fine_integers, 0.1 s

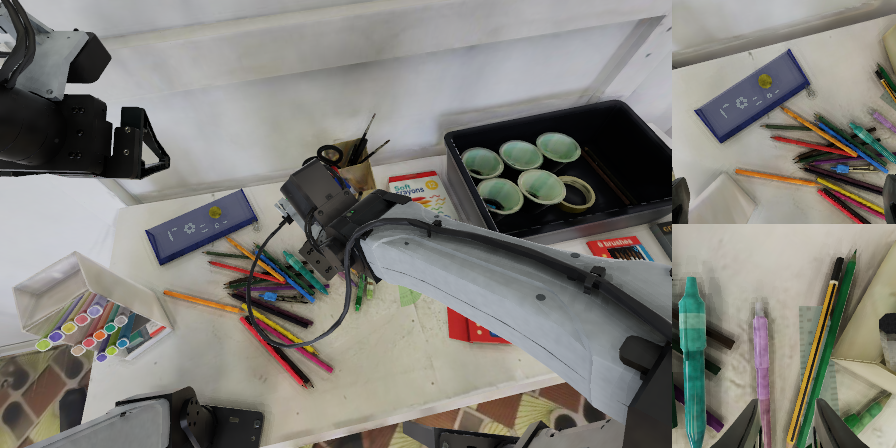R 298 56 84, 40 23 -89, 76 -63 18, 27. L 271 280 321, 48 1 -88, 3 -100 0, 98. Camera 58 -1 567, 51 9 -86, 10 -99 -4
29836,5583,8441,-27094,-13422,-7295,2750,27079,27962,32134,-30366,-478,-7742,9820

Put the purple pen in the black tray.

28720,5200,5101,-27224,-13999,-6474,2788,27078,27956,32152,-30367,-485,-7753,9820
